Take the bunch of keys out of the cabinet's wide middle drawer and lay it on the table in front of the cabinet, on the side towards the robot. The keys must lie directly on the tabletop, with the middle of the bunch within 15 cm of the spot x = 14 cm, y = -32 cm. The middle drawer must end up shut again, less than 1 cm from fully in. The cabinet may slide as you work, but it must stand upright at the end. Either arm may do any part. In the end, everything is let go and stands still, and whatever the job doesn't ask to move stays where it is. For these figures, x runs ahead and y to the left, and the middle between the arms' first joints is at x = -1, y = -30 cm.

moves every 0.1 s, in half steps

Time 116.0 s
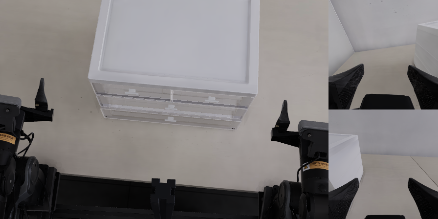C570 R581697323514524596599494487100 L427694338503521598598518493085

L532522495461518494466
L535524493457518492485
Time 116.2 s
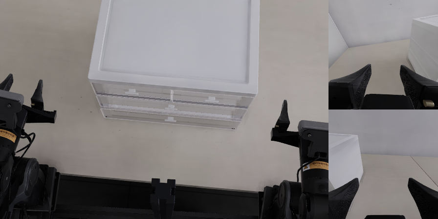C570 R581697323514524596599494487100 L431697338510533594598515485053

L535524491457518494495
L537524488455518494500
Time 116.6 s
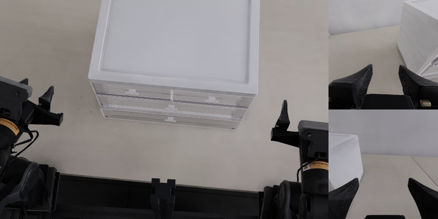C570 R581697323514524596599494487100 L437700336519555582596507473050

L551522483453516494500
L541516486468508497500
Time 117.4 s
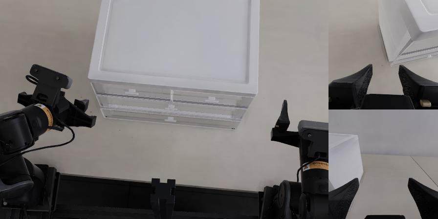C570 R581697323514524596599494487100 L456705329524581554594495466050

L578510478481490508500
L580510476485490507500
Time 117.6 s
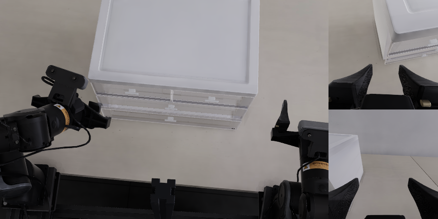C570 R581697323514524596599494487100 L463706327521584550595495468050

L580510474489488509500
L578512474491488509500
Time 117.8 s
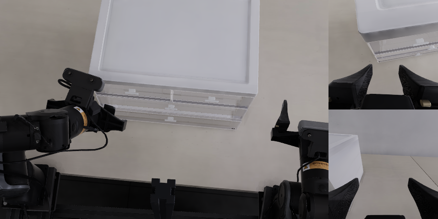C570 R581697323514524596599494487100 L471707324519586547595495470050

L578514476495486509500
L578516478497486508500
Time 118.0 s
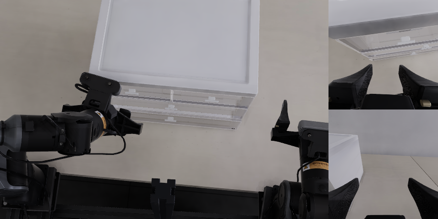C570 R581697323514524596599494487100 L476708323516588546596497473050

L578516478499486508500
L578520478501486508500
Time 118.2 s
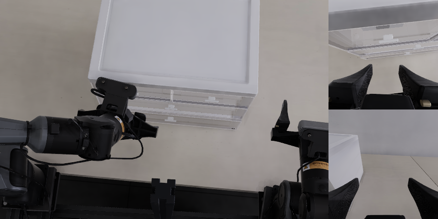C570 R581697323514524596599494487100 L485710320512588545597499477050

L577522481501486508500
L571522481503486508500
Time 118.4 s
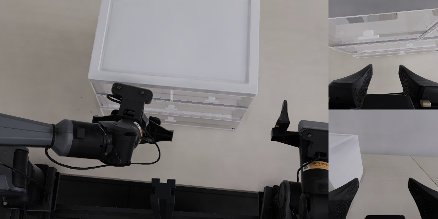C570 R581697323514524596599494487100 L491712319509589545598500481050

L547516487503490508500
L537514490505492506500
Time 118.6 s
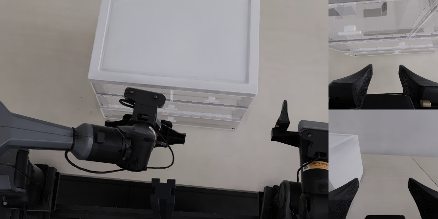C570 R581697323514524596599494487100 L496713317507589546599501483050

L531514493505492506500
L531514493505492506500
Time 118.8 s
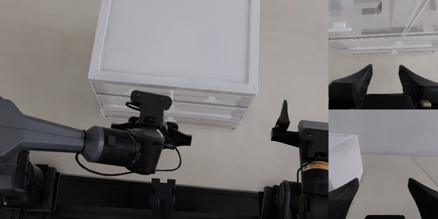C570 R581697323514524596599494487100 L499714317505588546599502485050

L527512493505494506500
L522510494503494506500
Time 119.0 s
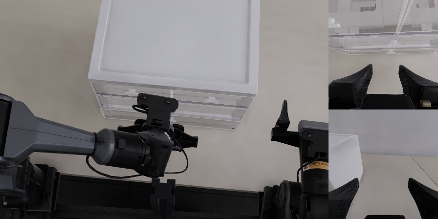C570 R581697323514524596599494487100 L502715316504588547599503486050

L518508496502496504500
L514506497502496504500
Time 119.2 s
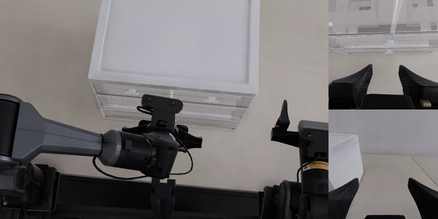C570 R581697323514524596599494487100 L503716316504588547599503487050

L512506495502496504500
L512506495502496504500
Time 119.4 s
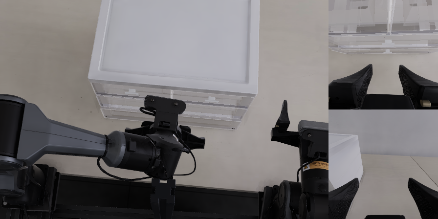C570 R581697323514524596599494487100 L505716315503588547599503488050

L510506495502496504500
L506506495502496504500
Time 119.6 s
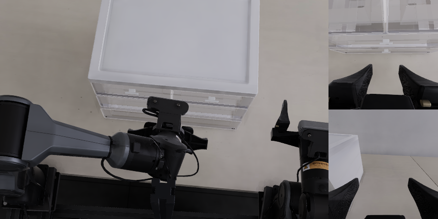C570 R581697323514524596599494487100 L506716315503588547599503488050

L500504498
L496502498
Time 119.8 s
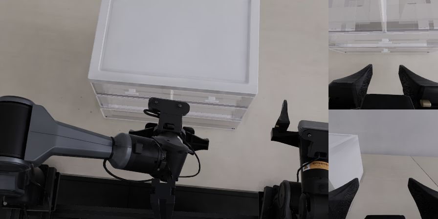C570 R581697323514524596599494487100 L506717315503588547599503489050

L496502498
L496502498
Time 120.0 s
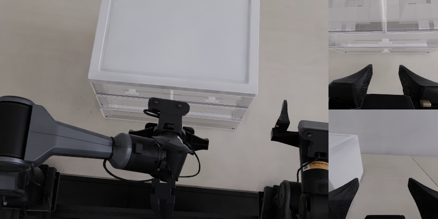C570 R581697323514524596599494487100 L506717315502588548599503489050

hold
hold
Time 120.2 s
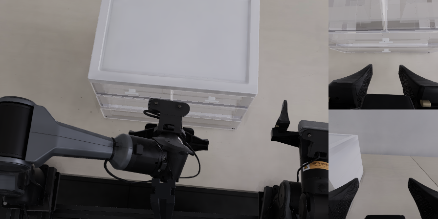C570 R581697323514524596599494487100 L506717315502588548599504489050

hold
hold
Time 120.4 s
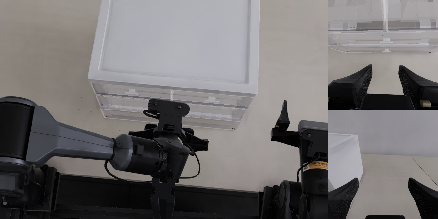C570 R581697323514524596599494487100 L506717315501588548599505490050

hold
hold
L504508524510500499500
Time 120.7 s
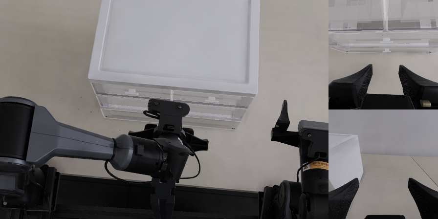C570 R581697323514524596599494487100 L506717315501587548599505490050

L507516548518500498500
L508522566526500498500
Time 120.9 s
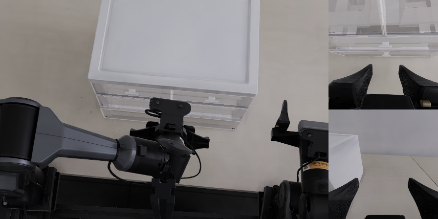C570 R581697323514524596599494487100 L507718318501585553599505490050

L507524574530502495500
L506518562526502496500
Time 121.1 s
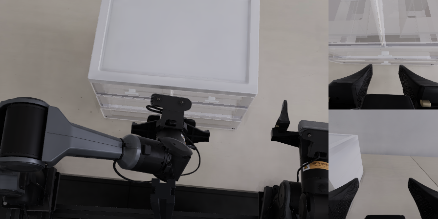C570 R581697323514524596599494487100 L507720324502580560599505490050

L505510548520502496500
L503506532512502497500
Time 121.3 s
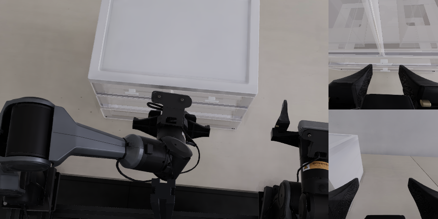C570 R581697323514524596599494487100 L508720328503576565599504490050

L498506522508500499500
L497506514504500500468
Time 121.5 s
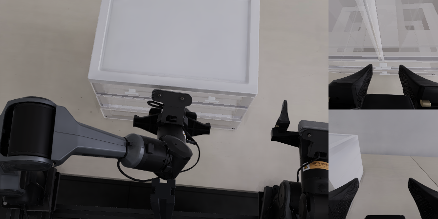C570 R581697323514524596599494487100 L508720329504575566599504490050

L495508509500500500468
L494506505500500502482
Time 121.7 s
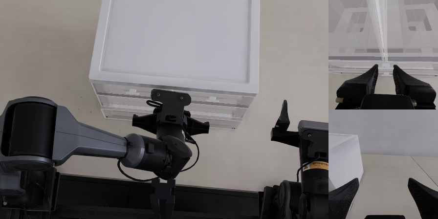C570 R581697323514524596599494487100 L508720330503574567599505491028

L500506502498502500491
L500506502498502498491
L500506502498502498491
L501496508500502500490
L501486514502502500490
L503486528506502499490
L504486542508502497490
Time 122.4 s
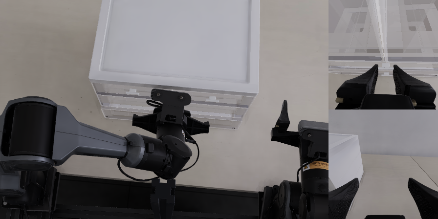C570 R581697323514524596599494487100 L508720330503574567599505491028

L506486560510502497490
L507486572510502499490
